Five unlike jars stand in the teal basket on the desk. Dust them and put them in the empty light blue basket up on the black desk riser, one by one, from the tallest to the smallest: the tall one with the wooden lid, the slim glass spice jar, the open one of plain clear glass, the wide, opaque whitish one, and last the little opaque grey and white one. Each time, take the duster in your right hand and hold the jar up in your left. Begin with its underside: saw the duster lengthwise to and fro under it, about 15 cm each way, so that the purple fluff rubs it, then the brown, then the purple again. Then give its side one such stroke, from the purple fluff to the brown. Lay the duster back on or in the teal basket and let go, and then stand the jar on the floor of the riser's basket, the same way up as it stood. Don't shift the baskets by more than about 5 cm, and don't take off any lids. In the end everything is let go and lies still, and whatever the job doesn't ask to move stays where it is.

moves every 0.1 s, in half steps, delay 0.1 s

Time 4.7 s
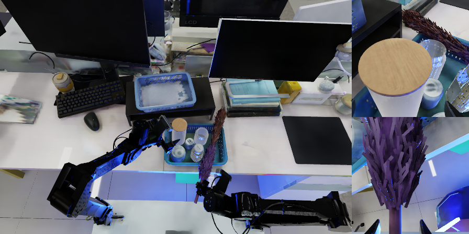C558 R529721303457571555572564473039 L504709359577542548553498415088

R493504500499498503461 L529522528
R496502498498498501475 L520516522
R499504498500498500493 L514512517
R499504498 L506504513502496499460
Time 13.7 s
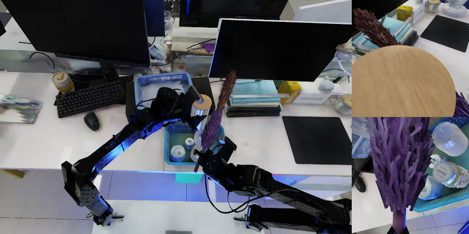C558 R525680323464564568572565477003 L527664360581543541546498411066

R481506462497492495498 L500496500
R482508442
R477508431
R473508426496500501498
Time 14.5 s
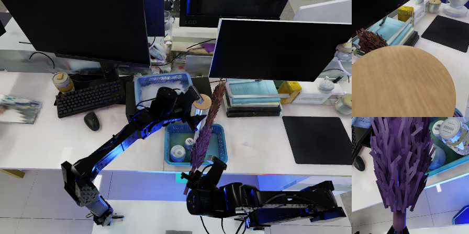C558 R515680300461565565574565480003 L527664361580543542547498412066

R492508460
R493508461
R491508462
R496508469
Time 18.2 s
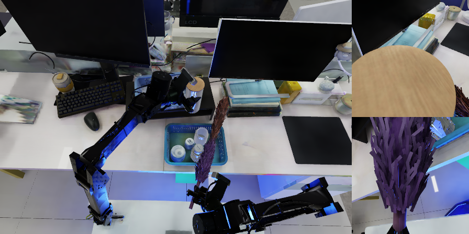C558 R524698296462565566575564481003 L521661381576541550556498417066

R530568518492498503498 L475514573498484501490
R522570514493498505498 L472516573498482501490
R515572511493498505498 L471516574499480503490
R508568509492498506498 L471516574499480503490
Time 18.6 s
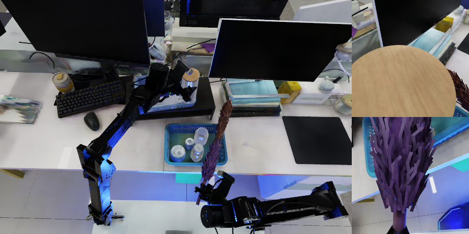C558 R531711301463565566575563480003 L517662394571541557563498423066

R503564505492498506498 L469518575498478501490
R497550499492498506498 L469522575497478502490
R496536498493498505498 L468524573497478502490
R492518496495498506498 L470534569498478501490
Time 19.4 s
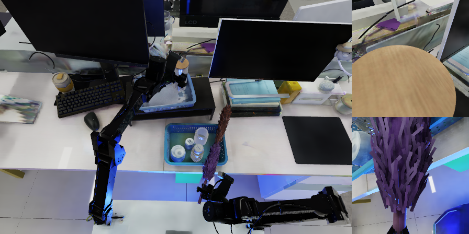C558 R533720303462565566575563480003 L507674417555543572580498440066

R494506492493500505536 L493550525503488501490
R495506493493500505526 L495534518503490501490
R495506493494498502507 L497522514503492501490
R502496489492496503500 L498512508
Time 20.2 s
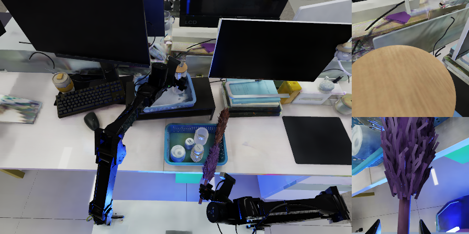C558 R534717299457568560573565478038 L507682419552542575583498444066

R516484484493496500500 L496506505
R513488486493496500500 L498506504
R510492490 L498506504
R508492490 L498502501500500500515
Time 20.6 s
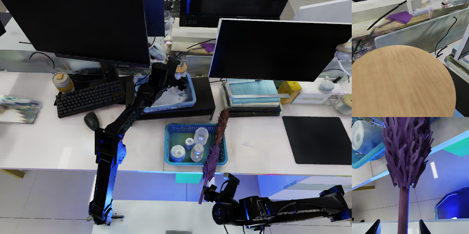C558 R536714297455570556573565478038 L506682420550542575583499445066

R508490490496498501500 L498500501500500500515
R509488492496498501500 L500500500500500500514
R509488492496498501500 L498508497
R505494494 L498508497
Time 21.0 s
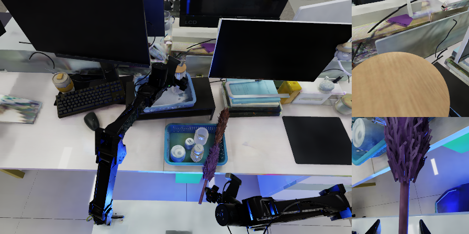C558 R537712295454570554572565477038 L507681420551541576583499445080

R503498498 L498508497
R502500499 L499506498
hold
hold
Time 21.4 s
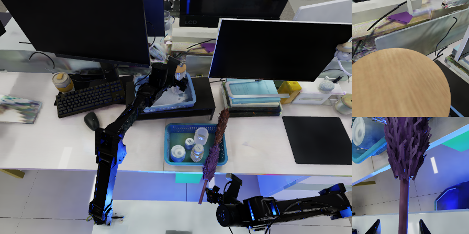C558 R537712295453571553573565477038 L507682420550542575583499445080

hold
hold
hold
hold
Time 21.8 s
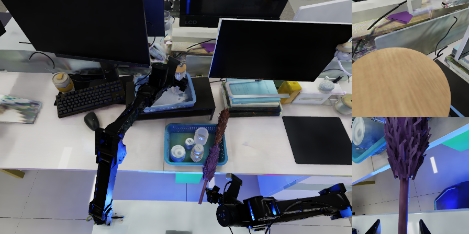C558 R538712295454571553573565477038 L507682420550542575583499445080

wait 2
L493496490
L486490480502500499500
L475478461507500495500
L469462451512502492500
L472460442512502492500
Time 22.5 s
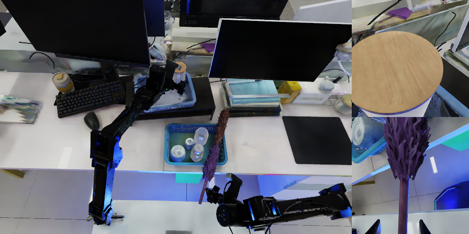C558 R538712295454571553573565477038 L503681413551541576583499445080

L477466436510500493500
L491484431507500495500
L504496429
R498506504 L514506432502498499500
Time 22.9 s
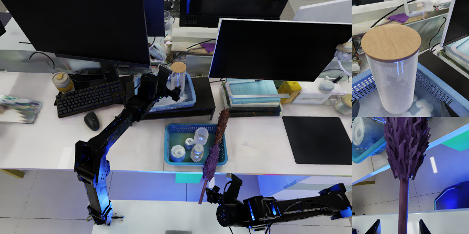C558 R538712295454571553573565477038 L500678402552538577583499444080

R494512509 L518512434500498500500
R485526517500502500500 L519514436498498501490
R478538525 L520514435498496501490
R475536524 L520514435498496501494
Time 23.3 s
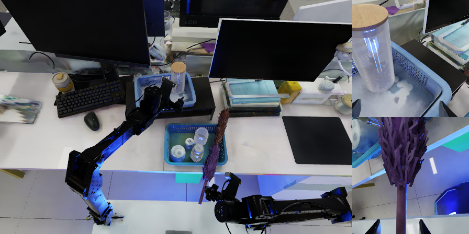C558 R536717298456572554573564474038 L504681387552540576583499444072

R476530522499498503500 L520516435
R481520515 L517518437498496501500
R487514509 L517518437
R491506504501498502462 L519516436498496501500
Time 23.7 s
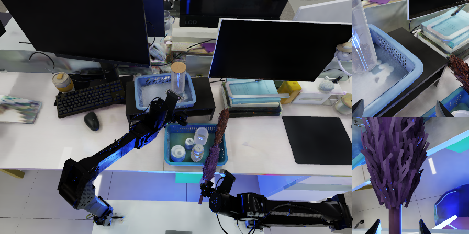C558 R534721302456572554572564474038 L508685374551542575583499444071

R494504502503500501462 L519518436
R497502499502500499476 L519518436498496501500
R500502500502500499493 L517518437
L517520437497496502500
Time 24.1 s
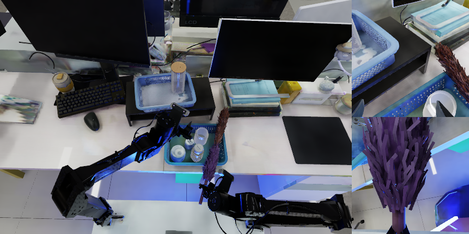C558 R533721302456572554572564474003 L513688361551543575583499444071

L516522435
L516522435497496502500
L514524436497496502500
R503488501 L514524436498496504500
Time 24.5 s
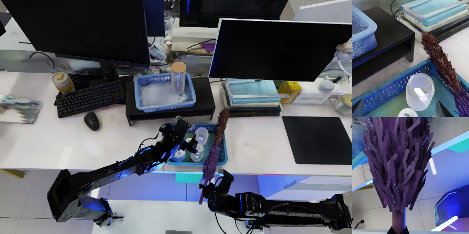C558 R533721302456572554572564474003 L517691350550545574583499444071

R507476500 L513526435496494505500
R521454502503500501498 L512528440493494505500
R531438506504498499498 L509530450492494506500
R531446506506498498498 L504528463495496506500
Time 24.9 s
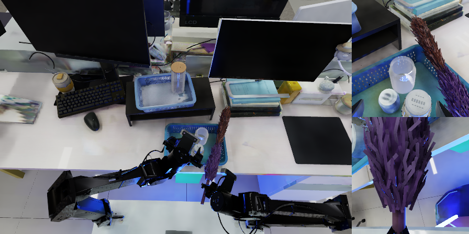C558 R536714301454571554572565475003 L521695336549548573583499444071

R532458507505498497498 L502534474491496508500
R530466508505498497497 L499536484490496510500
R526466509 L498534487490496510500
R519472506 L498526487491496508500
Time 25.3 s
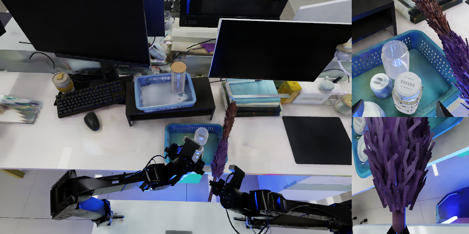C558 R541708303455570555572565476003 L522700332546554570583500445071

R515478504 L499520488493496507500
R512480504503498498497 L497518492495498506500
R508486504 L496514498
R508486504 L497516499496498505500
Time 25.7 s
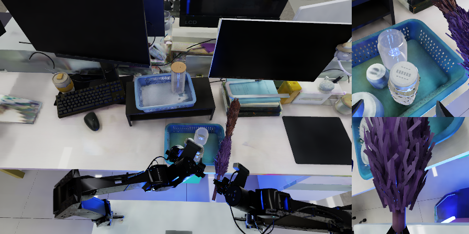C558 R543705303455570555573565477003 L522702330545558568584500445071

R509486506 L497520499493498507500
R509482506 L496522498491498508500
R509482506 L496522498492498506500
R505488504 L496518498493498505500
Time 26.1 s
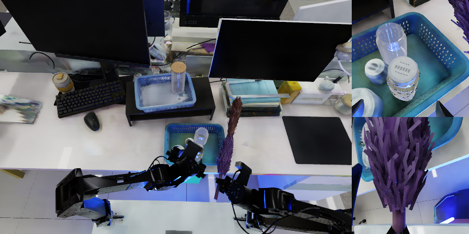C558 R545703304455570555573565477003 L522704330543562566584500445071

R501492502 L497512499
R500494500 L498506501
R498494501 L498506501
R499492503 L497506499
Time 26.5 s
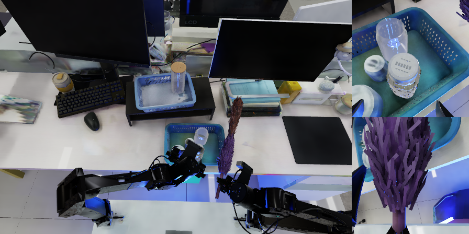C558 R546703304455570555573564477003 L522705330542563565584500446071

R498492501 L497506499
R498494501 L497504499
L498504501
hold
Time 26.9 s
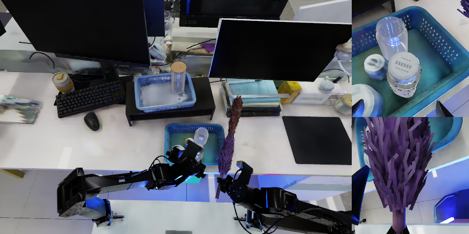C558 R546702304455570555573565478003 L522706330542564565584500446071

hold
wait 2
L502506506
L505512511504498499500
L516528523505496497500
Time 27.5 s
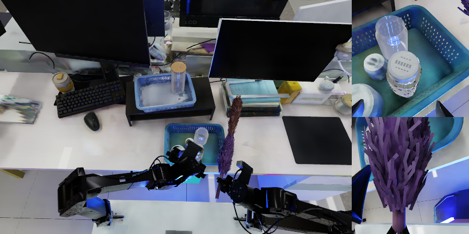C558 R546702304455570555573565478003 L522707330541564565584500446071

L523536533507494495500
L526542538507494495500
L526540538507494495500
L523534533505496497500
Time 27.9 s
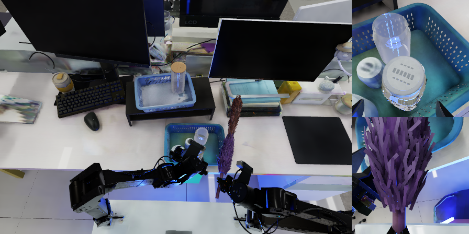C558 R546702304455570555573565478003 L526716336539562568587500450071

L521528530
L516516523
L514508517
L510500508502502496460
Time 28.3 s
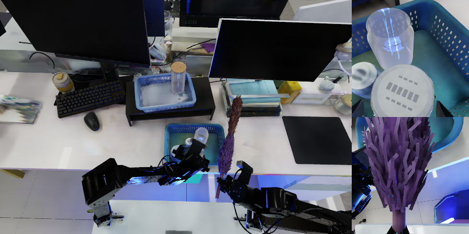C558 R546702304455570556573565478003 L528721341538561570588501452071

L508498502501504497460
L506496501502502499460
L503498501500502500460
L503498501500502500460
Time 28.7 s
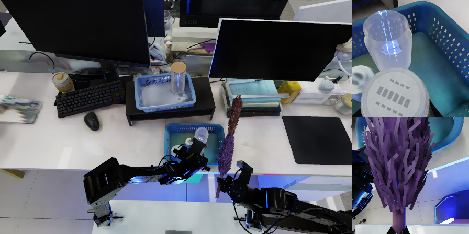C558 R546702304455570556573565478003 L529721341539560570587500451054

L503498501500502500460
L502486499500504500490
L501476497500506500490
L502448503499514498490
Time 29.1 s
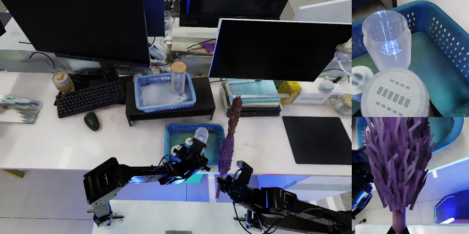C558 R546702304455570556573565478003 L528721341539562568586501450054

L506420513502520496490
L509426513504516495490
L513432515504518495490
L517434517502526499490
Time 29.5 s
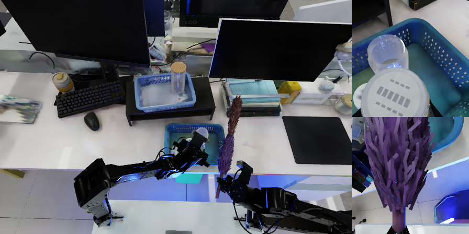C558 R546702304455570556573565478003 L529711343546562564581501441054

L519422521502528496490
R495500506 L520412525504528495490
R490498510 L522416521502530496490
R485498510 L523422518501528497490
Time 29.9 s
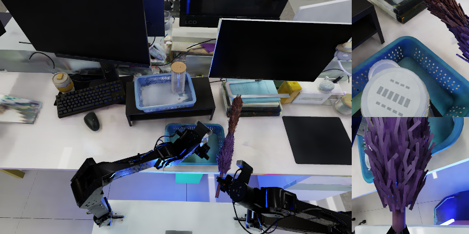C558 R545702305456570557573564478003 L532698348556562555570500429054

R476498514498500501498 L521424520502528499490
R469496522 L521426520502530499490
R465494524498500501498 L520428518501530497490
R460492530499500503497 L516426520501530497490
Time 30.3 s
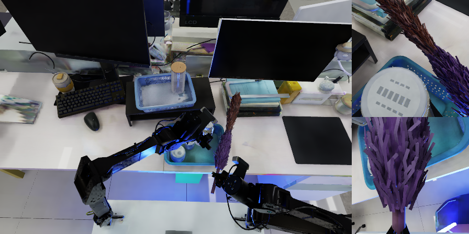C558 R541701310458570558573564476003 L536685353565561545558499418054

R455490534 L512426524501530497490
R465492524499500503497 L509444513501524497490
R463490523 L503462508501516497490
R462492529501502502498 L501476504501512497490
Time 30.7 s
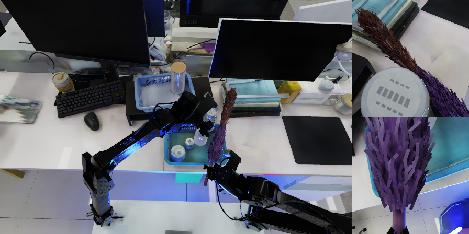C558 R535700315459570559573563475004 L537676358569562537548499412054

R467494526 L502478503501510497490
R470494521 L504478499502508496490
R475492520 L505482497502504496490
R475494517499500503498 L508484494501504494490
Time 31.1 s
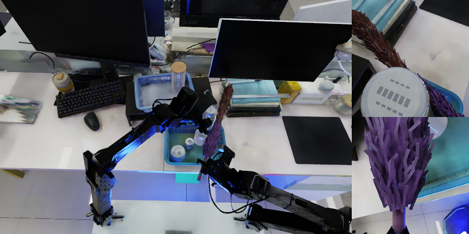C558 R529700321461570560573563475003 L536675359570563535545499411054

R479494512 L507484495501504494490
R482496510 L507484495503504493490
R487496506 L507486495501504494490
R487496506 L504488499
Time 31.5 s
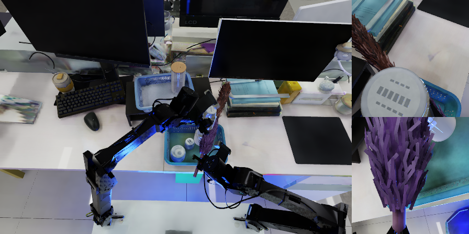C558 R527699323461569560573563474003 L536674359571562534544498410054

R486496507 L502490499
R484496509 L500496500
R486496505498500504498
R491496501
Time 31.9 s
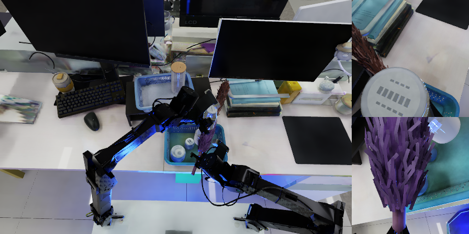C558 R525699325461569561573563474003 L537673359572561533543498410054

R494498499
R496498498
R496498498
R496498498
R496498498
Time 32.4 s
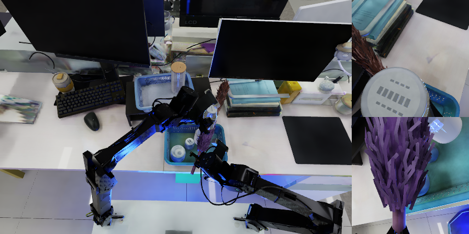C558 R525699325461569561572564473003 L537673359572561533543498410054

hold
hold
hold
hold
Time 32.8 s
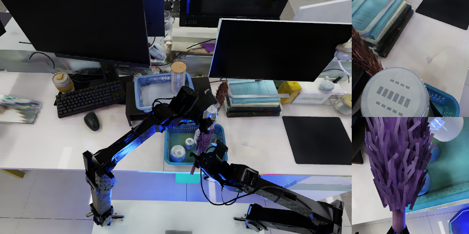C558 R524699325460569560572564473003 L537673359572561533543498410054

hold
R500484500
R500470500503500498498
R496478481
R494494463
R487496446503504498498 L498506501
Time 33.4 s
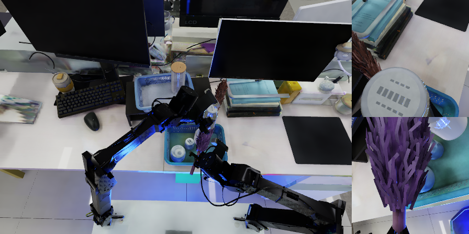C558 R522695321459569560572564475003 L537672359573560533543498410054

R486496437503506498498 L498506501
R486494434505508497498 L498506501
R488494438507510495498 L498506501
R489496439508510497498 L499504503
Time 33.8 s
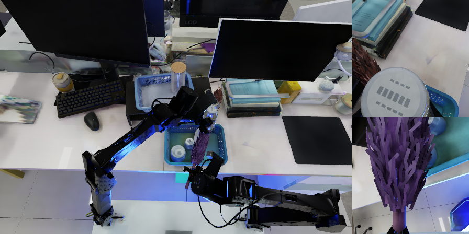C558 R517694307459569559572565475003 L537672359573560533543498410054

R491496441509510496498
R492496442511510495498
R492496442511510495498
R495494455513510494498
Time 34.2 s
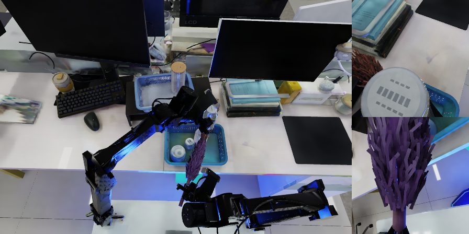C558 R512694294459569559572565474003 L537673359572561533543498410054

R499494464514510495498
R512494504514508495498
R522494536514506495498
R530494564514504495498
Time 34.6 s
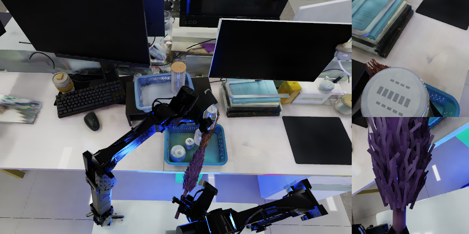C558 R511693288461569561570565471003 L537673359572561533543498410054

R531496573514500493498
R532498575513498491498
R530500572510498490498
R530502572510498490498
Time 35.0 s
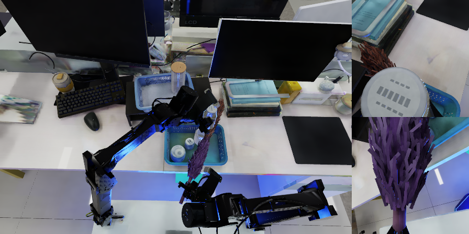C558 R515693301462568563569566471003 L537673359572561534544498410054

R529504570510498490498
R528506568510498490498
R527506567509498492498
R527504567509500492498
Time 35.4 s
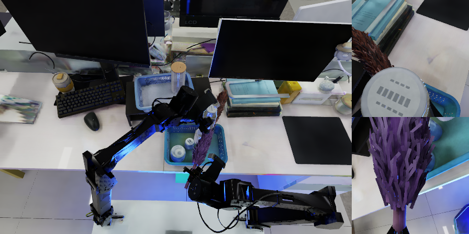C558 R520694313464567565570565472003 L537673359572561534544498410054

R527502567507500493498
R523500557508500494498
R519500548508500494498
R520508525507498495498
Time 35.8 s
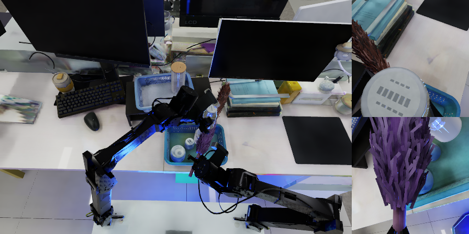C558 R524695323465567565571564472003 L537673359572561534544498410054

R526516509507500495498
R543516492
R556514486
R559490483
